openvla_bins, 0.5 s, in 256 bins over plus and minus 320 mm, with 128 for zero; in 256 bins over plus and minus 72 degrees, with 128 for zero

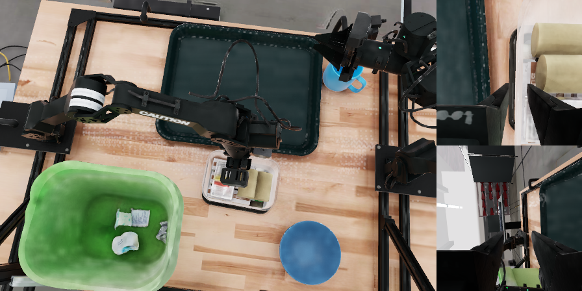R 222 -225 782, -91 -31 29, 19 32 93, 31. L 66 32 900, 25 34 91, -18 94 -30, 19. Camera 953, 1 -25 -97

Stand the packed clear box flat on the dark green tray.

128 128 128 128 128 128 95 128 125 123 128 128 128 0
